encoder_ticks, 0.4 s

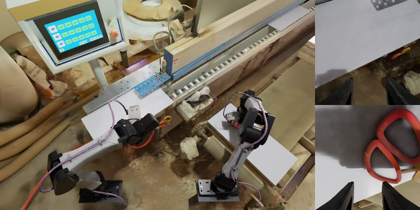R joints -25 122 88 -51 16 -108, 359 -520 157, -5 -28 -96, 99 -13 -1, 30. L joints -57 79 76 -63 -38 -61, 253 106 372, 69 8 -72, 19 -98 7, 36. Camera -137 14 1123, 55 -1 -84, -1 -100 0
1761,3441,3054,1464,2229,817,30,1402,2952,2912,1331,1612,1352,36

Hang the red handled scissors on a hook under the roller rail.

1751,3465,3009,1546,2228,775,30,1402,2952,2912,1331,1612,1352,36
